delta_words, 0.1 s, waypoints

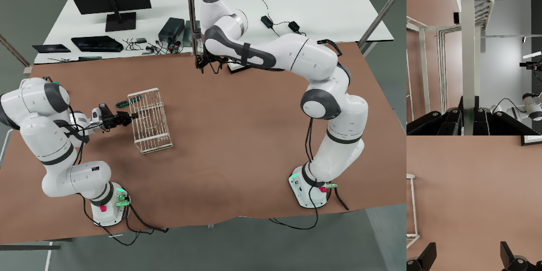R 23 834 756, 0 100 0, 96 0 27, 88. L -400 1076 653, 97 1 26, 1 -100 -1, 14. Camera 1229, -2 90 44, 100 2 0

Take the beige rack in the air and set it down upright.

R right 0 tipaway 0 open 1 L right 1 up 1 near 1 tipaway 0 open 40
